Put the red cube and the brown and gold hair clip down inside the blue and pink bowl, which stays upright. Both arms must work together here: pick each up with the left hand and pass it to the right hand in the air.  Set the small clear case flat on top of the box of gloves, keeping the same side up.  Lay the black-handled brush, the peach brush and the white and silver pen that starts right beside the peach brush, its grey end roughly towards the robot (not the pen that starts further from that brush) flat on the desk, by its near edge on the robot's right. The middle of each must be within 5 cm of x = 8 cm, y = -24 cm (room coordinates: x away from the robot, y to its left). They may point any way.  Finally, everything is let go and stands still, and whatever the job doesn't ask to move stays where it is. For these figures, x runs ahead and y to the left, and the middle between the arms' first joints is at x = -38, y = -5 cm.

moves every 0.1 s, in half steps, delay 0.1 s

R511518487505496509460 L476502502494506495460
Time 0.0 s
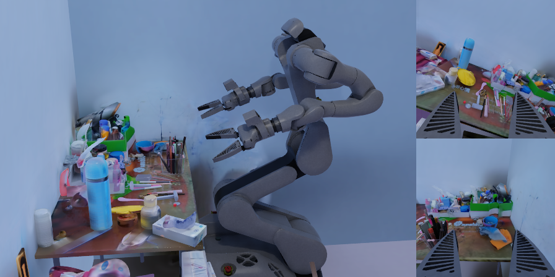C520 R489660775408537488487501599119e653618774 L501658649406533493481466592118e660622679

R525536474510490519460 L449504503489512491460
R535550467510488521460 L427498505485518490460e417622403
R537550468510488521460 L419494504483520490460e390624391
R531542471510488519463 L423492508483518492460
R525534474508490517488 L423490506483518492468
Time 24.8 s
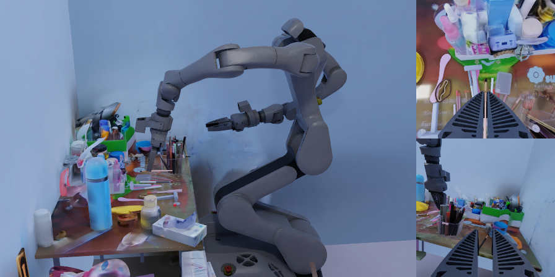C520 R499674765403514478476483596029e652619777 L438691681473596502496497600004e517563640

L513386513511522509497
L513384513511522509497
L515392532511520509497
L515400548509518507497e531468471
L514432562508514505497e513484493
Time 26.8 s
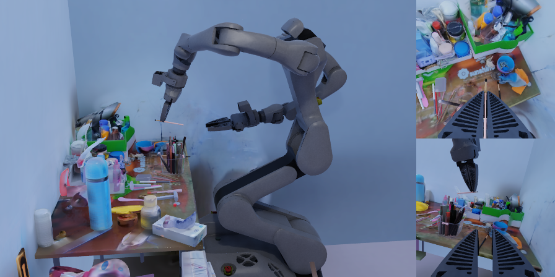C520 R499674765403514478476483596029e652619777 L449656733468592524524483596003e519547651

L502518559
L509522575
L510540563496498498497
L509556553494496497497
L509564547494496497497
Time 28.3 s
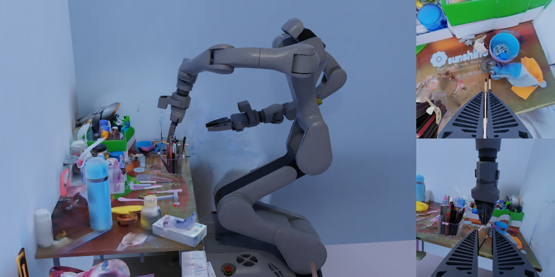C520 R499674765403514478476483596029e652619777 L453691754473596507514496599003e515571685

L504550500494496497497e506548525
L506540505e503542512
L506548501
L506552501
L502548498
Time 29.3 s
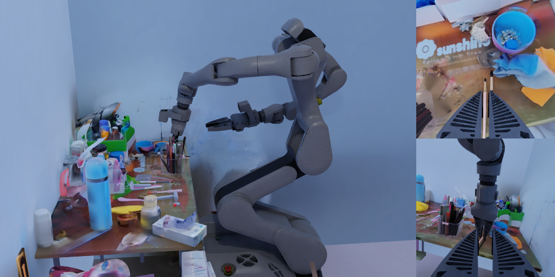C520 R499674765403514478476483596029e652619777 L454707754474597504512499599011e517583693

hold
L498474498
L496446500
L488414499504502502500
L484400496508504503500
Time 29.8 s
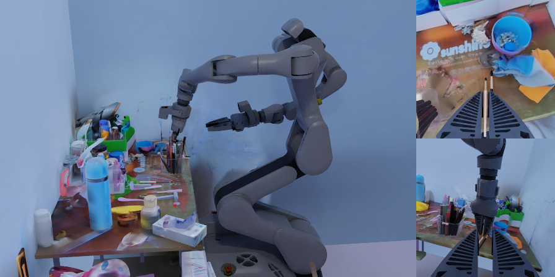C520 R499674765403514478476483596029e652619777 L454701754474597504513499599011e516579690

L481396492512506503500e481442426
L479398490514508503500e487444426
L485442486508504501500
L493476493
L502494502
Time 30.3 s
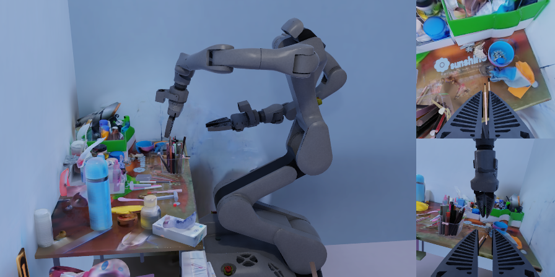C520 R499674765403514478476483596029e652619777 L451682753473596513517492598011e513568677

L500496504
L500496504
L502496504
L502496502
hold
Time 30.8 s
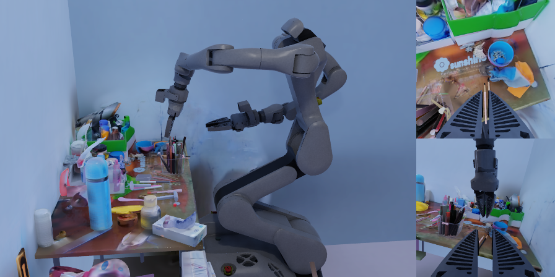C520 R499674765403514478476483596029e652619777 L451681753474596513517491598011e513568677

hold
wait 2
L497476494504500504500
L491452485509500509500
L475424463515496514500
L467410446516494518500
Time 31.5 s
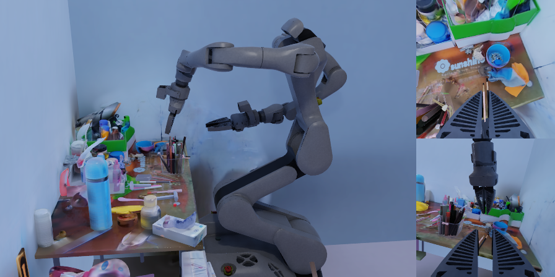C520 R499674765403514478476483596029e652619777 L451675752471594518518487598011e513564670

L460428436511494513536e517446413
L461452432507494509536e518454439
L461462430503496508521
L474476455502496504500
L474494453
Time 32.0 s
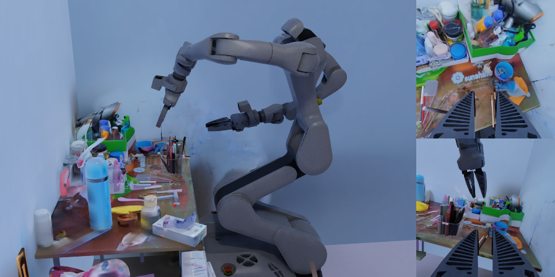C520 R499674765403514478476483596029e652619777 L444661738462589524516481597045e516554651

L472502441
L461502424498496502500
L473500449
L475502449e507488489
L470504439498498502500e508488485
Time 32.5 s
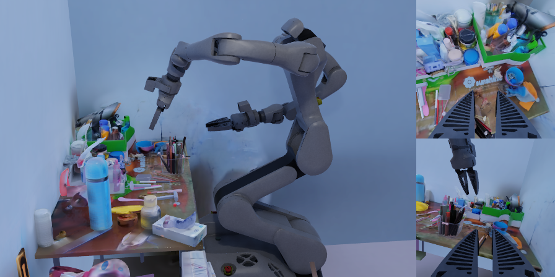C520 R499674765403514478476483596029e652619777 L438661726462589523515481597046e517554645

L461498426
L475500451
L477512449496496500500
L474520441494496497500
L469526429494496497500
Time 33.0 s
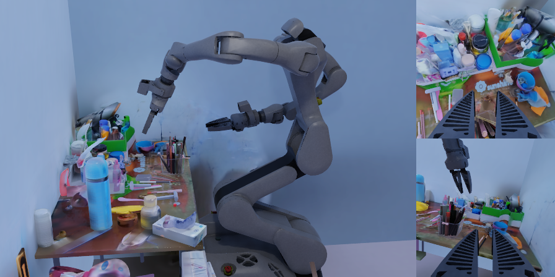C520 R499674765403514478476483596029e652619777 L431661713461589521513483598046e519553642

L480520454
L486536460494498497500
L486554456492500497500
L487566450490498495500
L495544471494498495500
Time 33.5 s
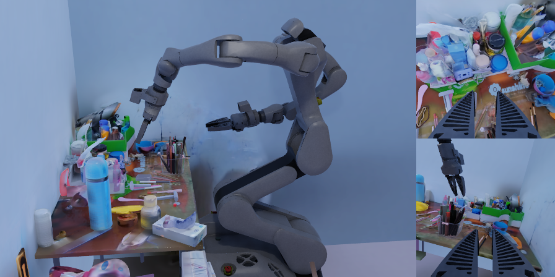C520 R499674765403514478476483596029e652619777 L426669701462591516511487599046e517556643

L500550482494500495500
L500566482490500495500
L502582478489500493500
L503554488492500495500e488536517
L505552490494500495500e490538515
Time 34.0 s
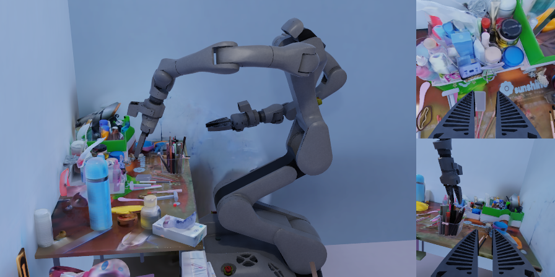C520 R499674765403514478476483596029e652619777 L425682697465593511510492599046e514563649

L505556490494498495500
L507560489492500495500
L505548490492500495500
L503540492494500497500
L503532494
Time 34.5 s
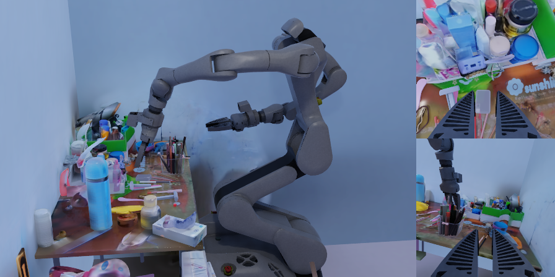C520 R499674765403514478476483596029e652619777 L425693695468595506509496600046e512570654

L503528492496500498500
L499522492
L502520496
L503518494
L503518492496500498500
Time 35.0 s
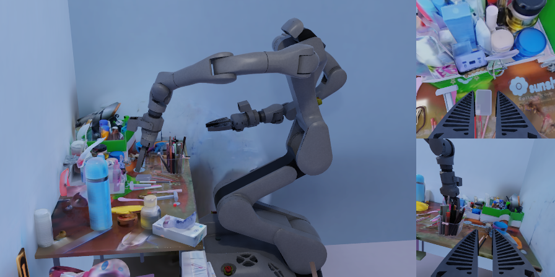C520 R499674765403514478476483596029e652619777 L425697695469595505508497600046e511573657

L501518492
L502516496
L502512496
L503508494
L503506494
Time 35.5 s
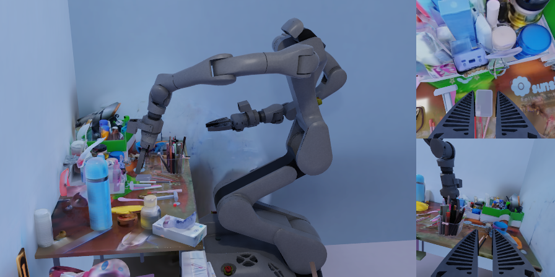C520 R499674765403514478476483596029e652619777 L425699695470595504508498600046e511574658

L503506494
L501506492
L500504496
hold
hold
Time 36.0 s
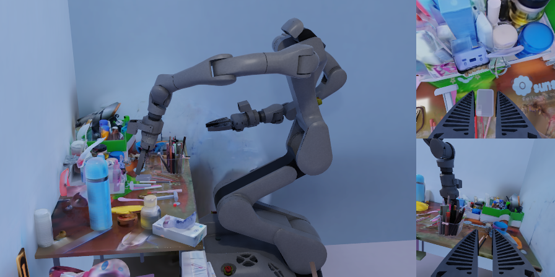C520 R499674765403514478476483596029e652619777 L426700694470595504508499600046e511575659

hold
L500512498498502502500
L498524500500504502500
L500528504502504502500
L498526502
L498520502
L498516502500500502500
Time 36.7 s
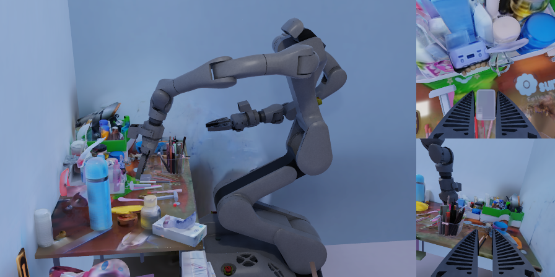C520 R499674765403514478476483596029e652619777 L426706694469595504511499599046e511577659

L498508502
L500506502
hold
hold
L496500500500500500488
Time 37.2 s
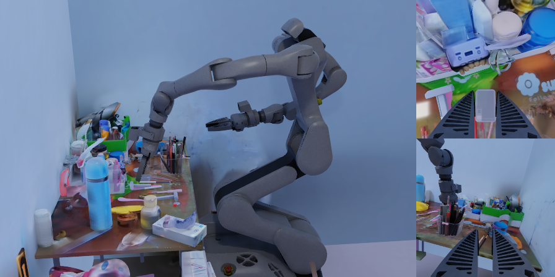C520 R499674765403514478476483596029e652619777 L426707694469595504511500599046e511579659

L496500500500500500488
L500500500500500500493
L502500500500500500494
L502500500500500500494
L502498500500500500504
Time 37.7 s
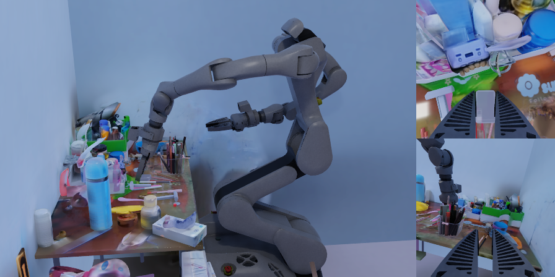C520 R499674765403514478476483596029e652619777 L425707694468595504511500599040e511579659

hold
L500484500
L498472500
L498446502
L498428504
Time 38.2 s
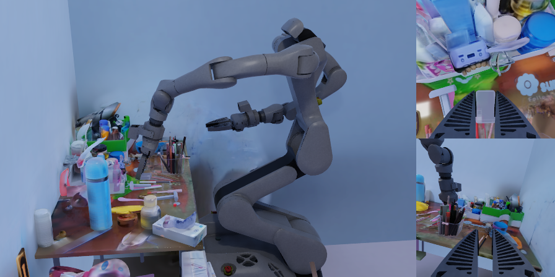C520 R499674765403514478476483596029e652619777 L426704693469595503511500599040e511577658

L496448502
L496478502e501496488
L500494502e501506492
L504502498
hold
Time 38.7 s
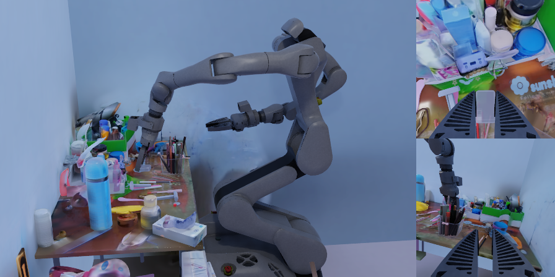C520 R499674765403514478476483596029e652619777 L425697694468595504511500599040e511573655

hold
hold
L508484483
L515470465
L522452438
L528442420502502500500
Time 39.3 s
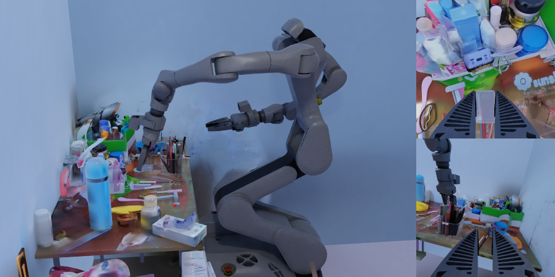C520 R499674765403514478476483596029e652619777 L428693689469595504512500599040e513570649

L526452418502504502500
L528468422500504502500
L529476431500504500500
L531482431500508500500e539496428
L533490429500510502500e546504426
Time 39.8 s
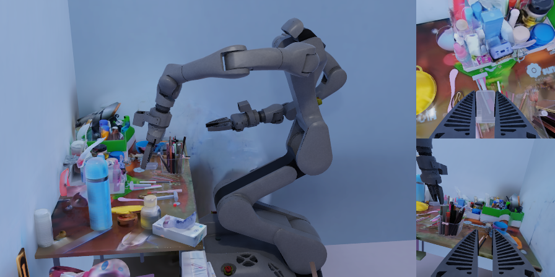C520 R499674765403514478476483596029e652619777 L435684672468595506517500599040e521562630

L539500430502508500500
L539500430502510500500
L537498429500510500500
L539498430500510500500
L537498431500510500500
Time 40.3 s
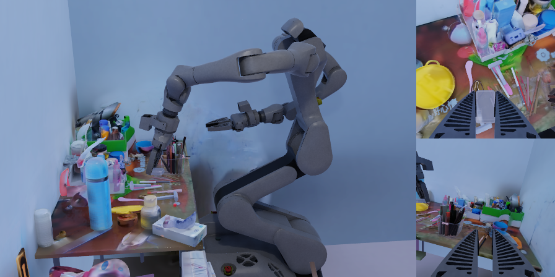C520 R499674765403514478476483596029e652619777 L444683655468594509526500596040e533562615

L537498429502510500500
L537498431502510500500e557514451
L539498432502508500500e559516454
L545506432502508500500
L543504432500510500500
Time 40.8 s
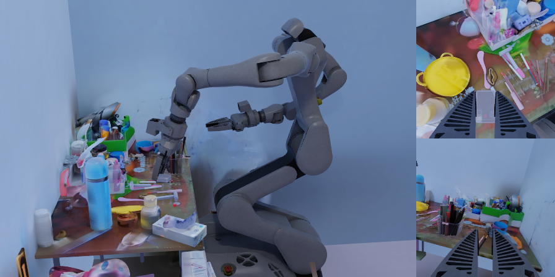C520 R499674765403514478476483596029e652619777 L452682638468594513536500593040e546564604

L537500431500510500500
L535500433502508500500
L533498433502508500500
L525502430502506500500
L517504431502504502500
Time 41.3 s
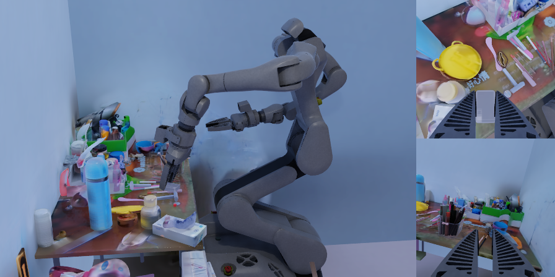C520 R499674765403514478476483596029e652619777 L461683621469594516545500590040e558565597

L511506429502504502500
L505508428
L499510428
L497514427
L497524431
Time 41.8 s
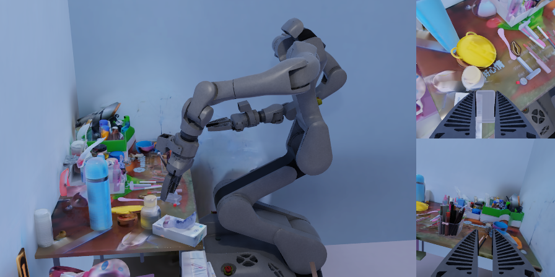C520 R499674765403514478476483596029e652619777 L463685603469593517547499588040e562567595

L496530435
L498538460
L500546480
L503548494
L502546500
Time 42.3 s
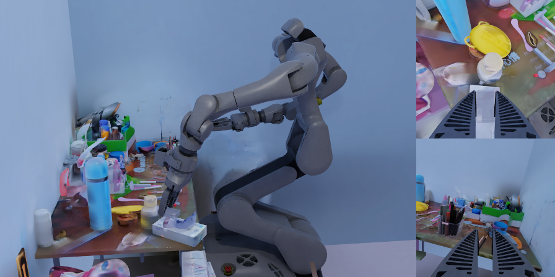C520 R499674765403514478476483596029e652619777 L462693592469593517547500588040e559570596

L502528502500502500514
L502512502500502500512
L500504500500500500509
L500502500
hold
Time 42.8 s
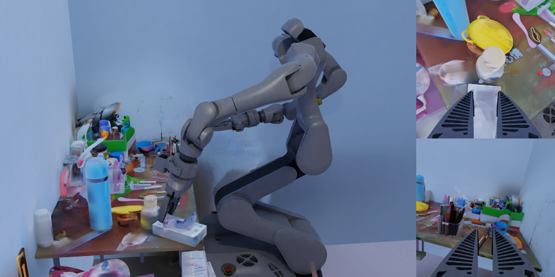C520 R499674765403514478476483596029e652619777 L462697592469593517547499588051e558571597

hold
L500478500
L500452502
L501426508
L503414514
L499440510
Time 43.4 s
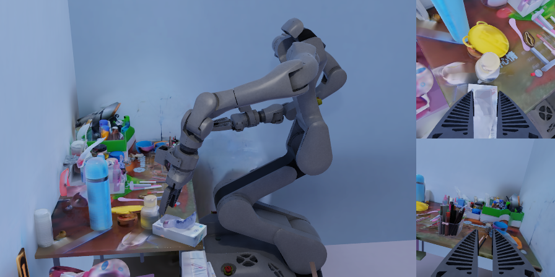C520 R499674765403514478476483596029e652619777 L463688594470594517547499588051e560569596

L496474502
L498494500
L498496500
L498496500
L498496498
L498496500
hold
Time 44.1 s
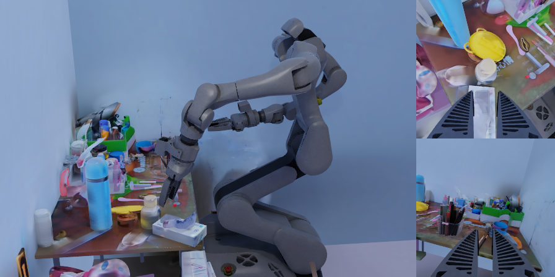C520 R499674765403514478476483596029e652619777 L463683594469593517547499588051e563567595

hold
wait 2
L502504524500500500466
L503510549500500500466
L505516567502500500483
L507522569502498502500
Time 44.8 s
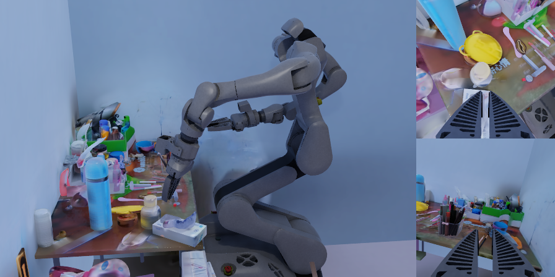C520 R499674765403514478476483596029e652619777 L463684601468593517547500588014e564567595

L509524569
L511528569502496502500
L509532569504492504500
L511534569503492506500
L506522543504496504500
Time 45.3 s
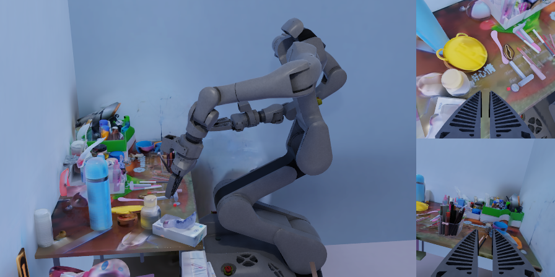C520 R499674765403514478476483596029e652619777 L464690617464592517543500590016e565569595

L506522539503494506500
L506528541503490508500
L512532545505492507500
L509526535506492505500
L507520529504494504500
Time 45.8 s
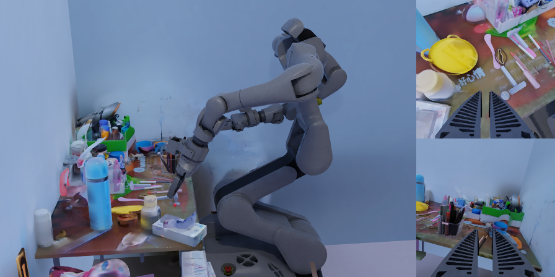C520 R499674765403514478476483596029e652619777 L464695627457589516537501593016e567572594

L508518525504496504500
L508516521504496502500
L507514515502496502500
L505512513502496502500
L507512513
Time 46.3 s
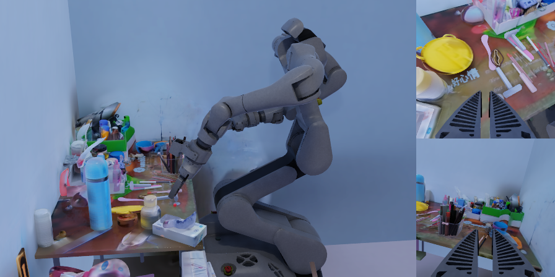C520 R499674765403514478476483596029e652619777 L465698632454587516534501594016e567574594

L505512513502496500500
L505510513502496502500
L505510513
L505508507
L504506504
